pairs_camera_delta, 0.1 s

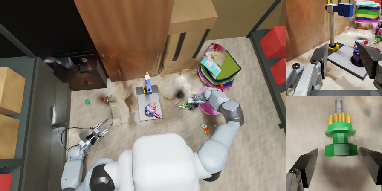R 399 89 1517, -30 34 89, -7 -94 34, 62. L -233 182 1220, 67 -66 34, 74 63 -23, 43. Camera 1493, -1 -34 -94

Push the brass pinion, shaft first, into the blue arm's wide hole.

R: position x=-1 y=-2 z=+0 rotation rx=+0.2 ry=-0.1 rz=+0.2 grip=-1 | L: position x=+0 y=+0 z=+0 grip=+1
